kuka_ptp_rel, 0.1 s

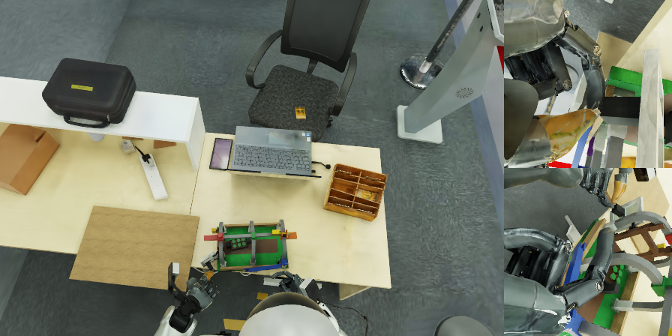R joints 1 -17 42 -100 -14 -7 -8, 239 -32 177, 2 99 11, 99 0 -13, 39, tips 26 106 128, 18 150 137, 2 107 74, -19 110 78, -39 109 74. L joints 9 8 -18 -99 69 26 16, 299 187 62, 74 -65 18, -10 15 98, 0, tips 56 -123 106, 54 -131 125, 28 -105 68, 7 -114 72, -12 -119 68. Camera 74 43 1320, 46 1 -89, 5 -100 1

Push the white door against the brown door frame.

R: GRIP(40.4)
L: PTP_REL {A1 -0.58, A2 -0.27, A3 2.18, A4 0.64, A5 -0.76, A6 -0.63, A7 1.96}
